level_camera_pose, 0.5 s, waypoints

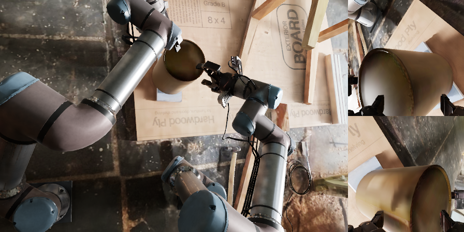R 360 877 314, -58 69 44, -54 -73 43, 88. L 234 882 411, 50 77 -39, -61 64 47, 87. Camera 1136, 27 95 15, 96 -28 0
R590719328442569544446427543088 L558721353550577461439564547087

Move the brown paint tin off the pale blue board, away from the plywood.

R587722331442568544446427542088 L561723350550577461439564547087
